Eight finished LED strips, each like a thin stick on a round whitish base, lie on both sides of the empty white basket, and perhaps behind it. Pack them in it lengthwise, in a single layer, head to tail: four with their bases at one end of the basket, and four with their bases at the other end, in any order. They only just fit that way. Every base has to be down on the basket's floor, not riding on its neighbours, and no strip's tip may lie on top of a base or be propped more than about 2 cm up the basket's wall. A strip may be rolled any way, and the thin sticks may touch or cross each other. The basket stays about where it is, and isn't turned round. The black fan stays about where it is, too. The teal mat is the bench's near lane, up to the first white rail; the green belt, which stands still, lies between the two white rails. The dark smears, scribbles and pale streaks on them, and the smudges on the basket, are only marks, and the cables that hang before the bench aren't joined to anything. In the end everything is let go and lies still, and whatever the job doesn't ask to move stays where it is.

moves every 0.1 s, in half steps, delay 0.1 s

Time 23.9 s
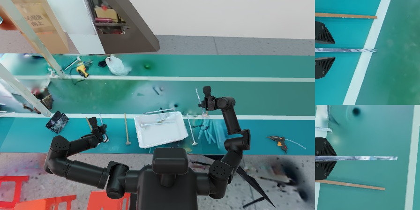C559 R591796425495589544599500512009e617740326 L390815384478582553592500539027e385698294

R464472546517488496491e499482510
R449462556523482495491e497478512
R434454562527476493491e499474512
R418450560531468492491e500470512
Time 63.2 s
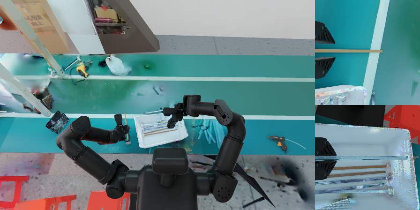C559 R524794375469593481480513597009e592679336 L440805376490590542598500522027e405679314

R500504496
R500504496
R500504496
R500504496
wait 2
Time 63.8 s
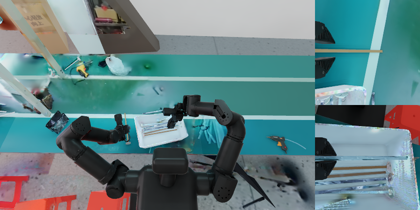C559 R524794374469593480479514597009e591679337 L440805376490590542598500522027e405679315

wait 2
R500512500 L500510500
R500524500 L500520500
R500530502 L500524502
R500530502 L502522502
R500530502 L502522502
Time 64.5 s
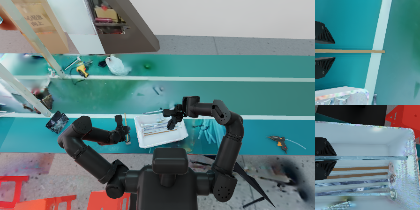C559 R524799374469593480479514597009e591682338 L440808376490590542597500522027e405681316

R500530502 L500524502
R500522502 L500516502
R500522502e509522507 L500516502
R500524504e509526507 L501520504502502500500
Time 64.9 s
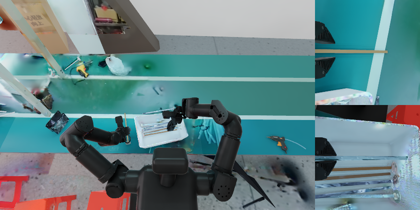C559 R524804374470593480479514597009e590685340 L440812376490590542597500522027e405684319

R498528502 L500524502
R498528504 L500524502
R498528502 L500522502
R498530502 L502522502
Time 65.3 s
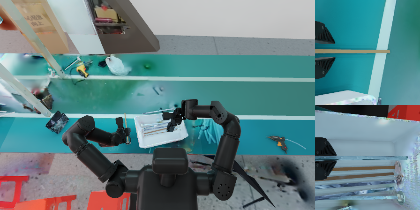C559 R524810374469593480479514597009e591690341 L439816376490590542598500522027e405688321

R500522502 L502516502
R500522502 L501516504
R500524504 L501520504
R502530502e505530507 L502522502
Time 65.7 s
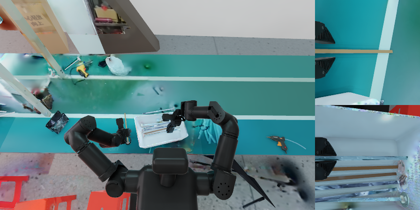C559 R524815374469593480479514597009e590693342 L439820376490590542598500522027e406691324

R502530502e507532505 L502522502
R498530504 L501522504
R500528504 L502524502
R500520504 L502516502
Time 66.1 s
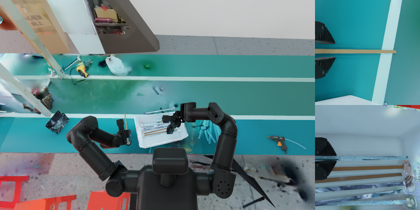C559 R524821374469593480479514597009e590698344 L439825376490590542598500522027e406695326

R500514502 L502512502
R500512504 L501510504
R500508504500500500514 L502508502500502500473
R500502504500500500509 L501502504500502500473
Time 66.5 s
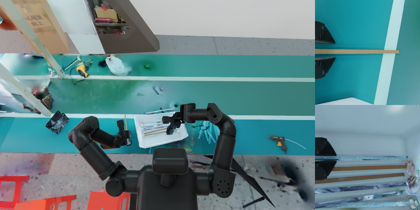C559 R524824374469593480479514597010e590701344 L439827375490590542598500522020e407697327

R501500504502500500507 L501500504502502500481
L501500504502502500492
L502500500500500500492
R501498504 L500502500500500500492
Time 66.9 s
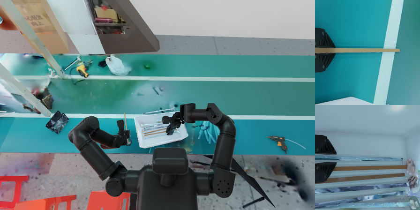C559 R524824373469593480478514597017e590701344 L440827376491590543598500521009e407697327

hold
R500458502 L502458502
R500420502 L500416502
R497398506e525438479 L501390504
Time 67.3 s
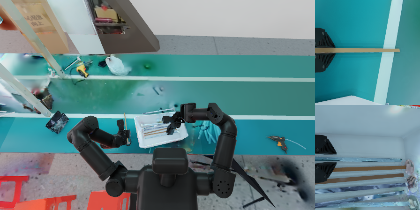C559 R524819373470593480479514597017e591698343 L440823375491590542598500521009e406693324

R498398504e523440475 L500390504
R496398501500500500511 L500390504
R496396503500500500511 L499390506
R495436505502500500508 L499432506
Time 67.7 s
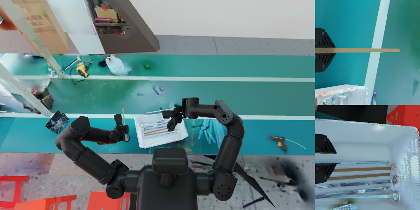C559 R524800373470593479479515597021e594686339 L440802375491590542598500521009e405677313

R498476504 L499472506
hold
hold
hold
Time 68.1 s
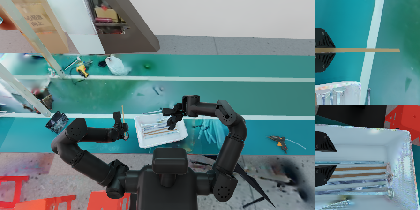C559 R524794374470593480479514597026e595683337 L440796376491590543598500521009e405672307

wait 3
R498502504502498500500e502504502
R486504516506494503500e499516508
R470506533510488503500e494532515
R456506549514484504500e489546521
R446506564518484504500e487560525
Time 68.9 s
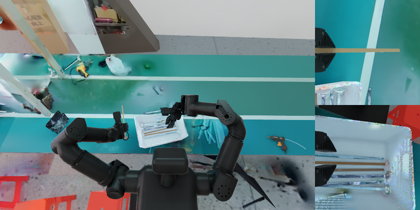C559 R521795379470594484473508596026e594687339 L440796376491590543598500521009e405672307

R440508575521486507500e485570526
R441506585523490507500e485578524
R450506595523496507500e483584520
R463506600521502507500e484588516
